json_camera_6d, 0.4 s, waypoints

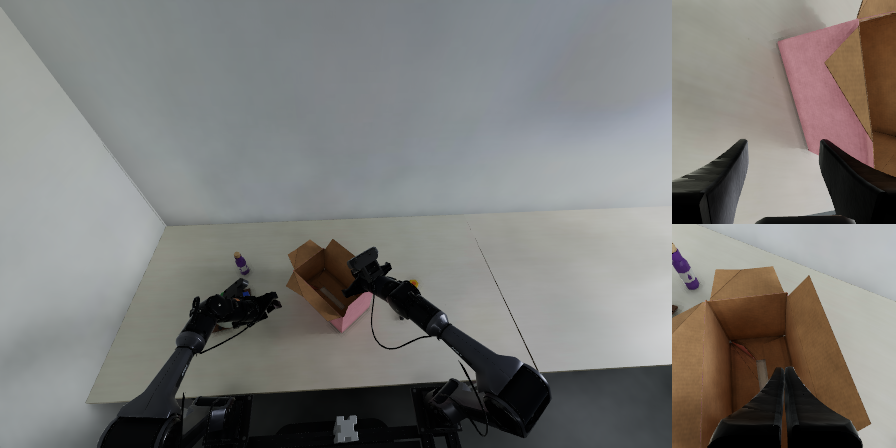R 59 150 827, -44 -9 89, 83 -42 36, 0. L -204 264 829, 44 25 86, 77 -61 -21, 54. Camera 987, 2 -64 -77
{"right": {"position": [0.059, 0.150, 0.827], "rotation": [-0.347, -0.901, -0.259, 0.829, -0.424, 0.365], "gripper": 0.000}, "left": {"position": [-0.204, 0.264, 0.829], "rotation": [-0.473, -0.754, 0.456, 0.766, -0.608, -0.210], "gripper": 0.054}}

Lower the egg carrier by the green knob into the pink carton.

{"right": {"position": [0.168, 0.227, 0.764], "rotation": [-0.389, -0.864, -0.320, 0.753, -0.498, 0.430], "gripper": 0.000}, "left": {"position": [-0.311, 0.247, 0.850], "rotation": [-0.345, -0.927, 0.145, 0.938, -0.347, 0.012], "gripper": 0.054}}
